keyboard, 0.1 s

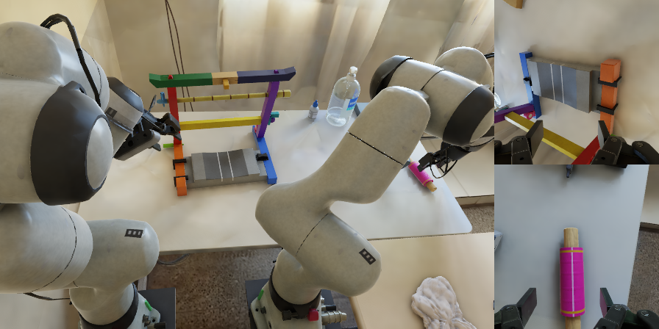R 682 853 800, -10 97 23, 95 2 30, 74. L -173 705 710, 44 83 35, -84 51 -16, 66. Camera 922, 5 74 67, 100 -7 0

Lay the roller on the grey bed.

R> x1
